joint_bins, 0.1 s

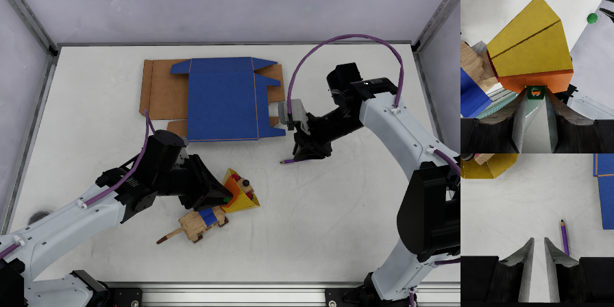R joints 10 106 83 -63 -45 -75, 321 -149 119, -9 71 -70, 99 -1 -13, 13. L joints -36 80 45 -13 26 -75, 216 21 132, 23 -71 -67, 38 -57 73, 21. Camera -25 -3 869, 42 1 -91, 0 -100 -1

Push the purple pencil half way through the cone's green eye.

121 136 133 125 126 111 37 128 128 128 128 128 128 40
